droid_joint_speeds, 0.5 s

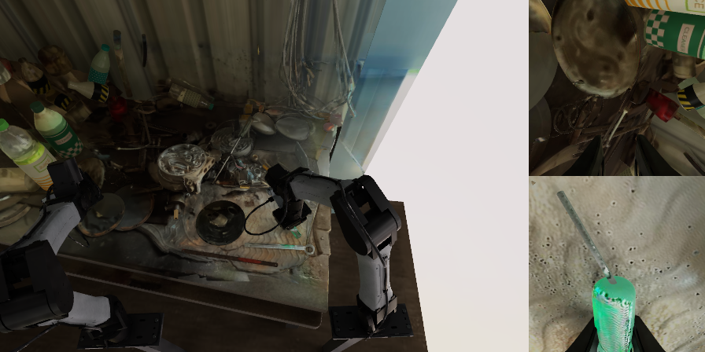R joints 33 113 72 -50 0 3, 288 -141 20, -2 -2 -100, 50 -87 1, 20. L joints 16 82 48 -5 -9 -107, 382 469 157, 69 36 -63, 47 44 77, 22. Camera -149 -49 940, 56 -1 -83, -3 -100 -1

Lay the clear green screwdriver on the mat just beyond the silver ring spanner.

[0.00, 0.01, -0.01, 0.01, 0.01, -0.01, 0.86, 0.00, 0.00, 0.00, 0.00, 0.00, 0.00, 0.78]
